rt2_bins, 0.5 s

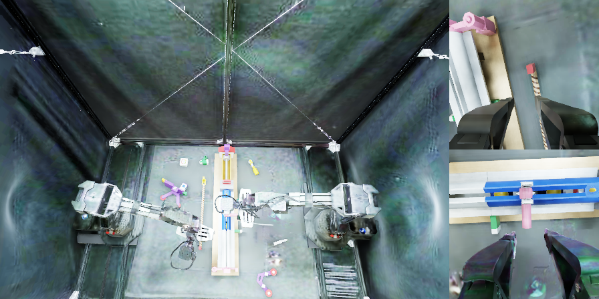R 33 -65 140, 0 29 -96, 100 2 0, 30. L -66 95 85, -18 -17 -97, 18 96 -20, 26. Camera -208 17 1216, 45 -1 -89, 2 -100 2

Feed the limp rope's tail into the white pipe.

0 128 128 128 128 128 128 125 118 133 125 162 138 157 149
